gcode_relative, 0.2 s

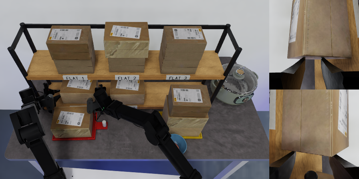R 471 182 88, 75 42 -51, 57 -1 82, 59. L 462 394 113, 77 -50 -40, -47 -1 -88, 28. Camera -246 -16 1084, 61 -1 -79, 2 -100 2

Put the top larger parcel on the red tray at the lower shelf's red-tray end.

T1 G91 G1 X3.0 Y-6.2 Z-2.6 A-1.3 B-0.2 C-1.2 S59.6
T2 G91 G1 X0.9 Y6.0 Z-3.8 A1.1 B0.4 C1.6 S28.1
